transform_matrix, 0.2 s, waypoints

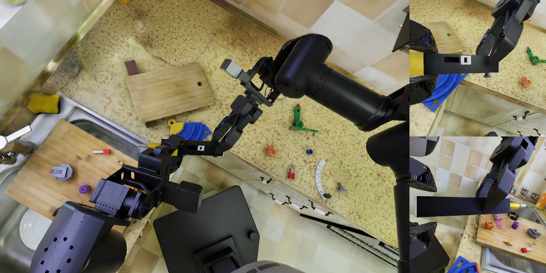R 404 -61 208, -47 77 -44, 54 -14 -83, 50. L 435 31 214, 28 -59 -76, -76 35 -55, 32. Camera 363 79 799, 13 -20 -97, -36 -92 14
right matrix: 0.697 0.543 -0.468 0.404 0.625 -0.141 0.767 -0.061 0.351 -0.828 -0.438 0.208; gripper: 0.050
left matrix: -0.591 -0.757 0.278 0.435 -0.726 0.350 -0.591 0.031 0.351 -0.552 -0.757 0.214; gripper: 0.032

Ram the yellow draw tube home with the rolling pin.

right matrix: 0.696 0.543 -0.470 0.402 0.627 -0.140 0.767 -0.057 0.350 -0.828 -0.438 0.206
left matrix: -0.590 -0.758 0.278 0.435 -0.726 0.349 -0.592 0.031 0.352 -0.552 -0.756 0.214; gripper: 0.000
